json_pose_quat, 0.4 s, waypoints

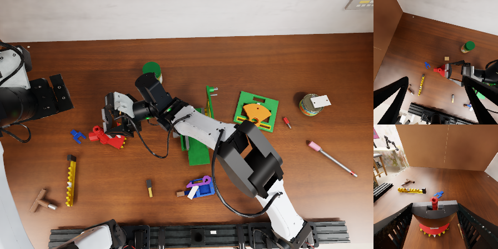R 336 265 143, -13 95 -28, 99 14 0, 78. L 301 334 351, 52 16 -84, 29 -96 0, 97. Camera 67 31 785, 36 0 -93, -2 -100 -1
{"right": {"position": [0.336, 0.265, 0.143], "rotation": [0.450, -0.525, -0.604, -0.395], "gripper": 0.078}, "left": {"position": [0.301, 0.334, 0.351], "rotation": [0.043, -0.948, -0.140, -0.281], "gripper": 0.097}}

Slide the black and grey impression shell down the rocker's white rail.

{"right": {"position": [0.335, 0.264, 0.125], "rotation": [0.451, -0.533, -0.605, -0.383], "gripper": 0.037}, "left": {"rotation": [0.044, -0.949, -0.139, -0.280]}}
